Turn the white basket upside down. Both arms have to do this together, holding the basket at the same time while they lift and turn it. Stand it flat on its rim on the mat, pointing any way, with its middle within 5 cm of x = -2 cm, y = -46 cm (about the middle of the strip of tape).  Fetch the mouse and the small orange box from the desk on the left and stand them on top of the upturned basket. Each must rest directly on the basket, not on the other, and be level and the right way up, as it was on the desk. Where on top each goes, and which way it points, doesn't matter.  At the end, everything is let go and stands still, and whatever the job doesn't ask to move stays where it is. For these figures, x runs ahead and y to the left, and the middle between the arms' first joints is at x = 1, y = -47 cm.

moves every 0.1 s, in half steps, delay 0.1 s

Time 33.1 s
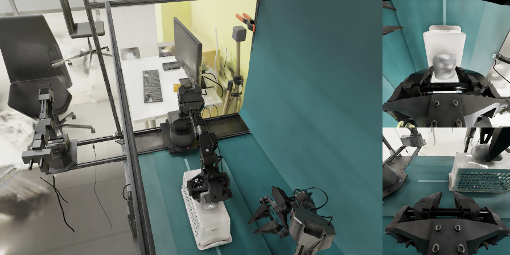C540 R557733378414544475472500596033 L520721403502600501404503472066

L504502506
L504502508
L504502508
L504500506
L504500506
L504500506
L504498506
L506500506
L506500506
L506500506500498500514
L506498506500498500507
L504500506502498500506
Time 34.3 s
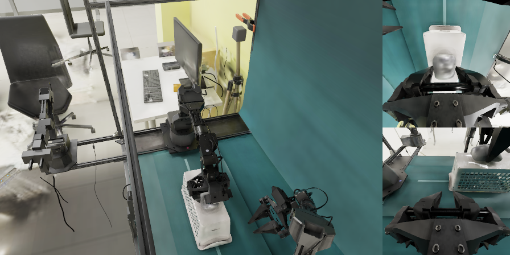C540 R557733378414544475472500596033 L520721403502600501404503472068

L504500506
L504500506
L504498504
L504474504
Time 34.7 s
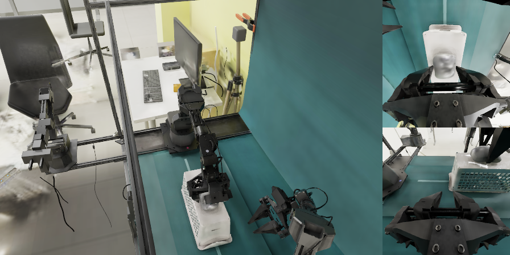C540 R557733378414544475472500596033 L520722403502600501404503472071

L506450504
L505416512498496500500
L505392522
L506402570496480500500
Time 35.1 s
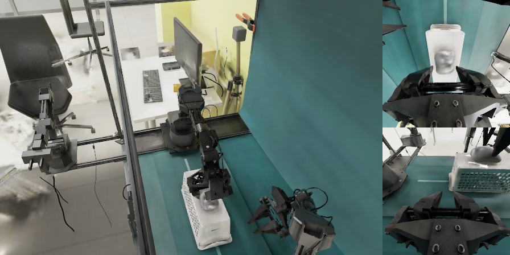C540 R557733378414544475472500596033 L520713404502600504404503472071

L510412617494464500500
L513446641494446500500
L510474643496438500500
L509492641498436500500
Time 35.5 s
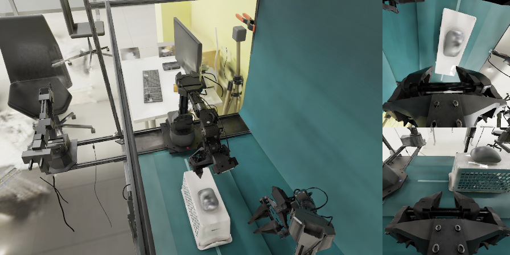C540 R557733378414544475472500596033 L521703424502600502416503445071

L505500638500436500500
L505504638500436500500
L507504637500436500500
L505506636500436500500
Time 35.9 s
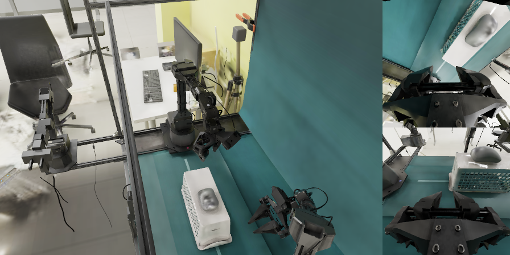C540 R557733378414544475472500596033 L522703448502600502444503417071

L505508636500436500500
L505512636500434502500
L505514634502434502500
L511514635504434502500
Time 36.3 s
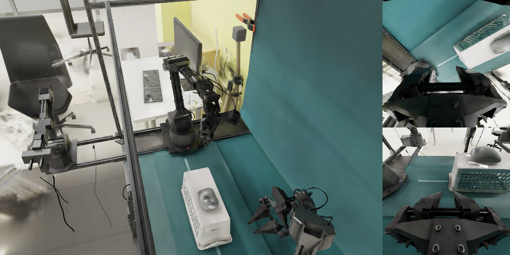C540 R557733378414544475472500596033 L524703470502600500482501402071

L513516635504434504500
L519520635504434504500
L525520634504432504500
L527520632504432504500
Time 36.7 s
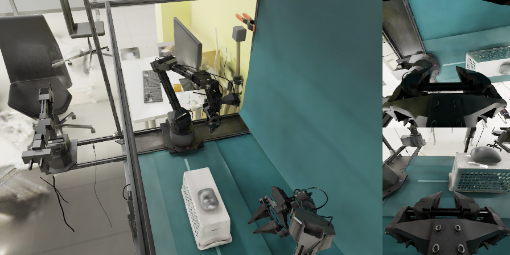C540 R557733378414544475472500596033 L528703494502600501522500403071

L527522628504432506500
L517522629502434506500
L507522629502434508500
L483524627500434506500
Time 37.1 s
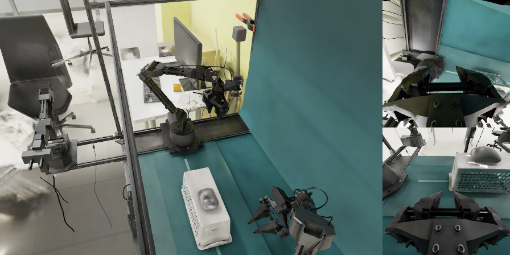C540 R557733378414544475472500596033 L533705517502600502559501419071

L467524624500432506500
L452524620500432506500
L444524615498432506500
L442526615498434506500
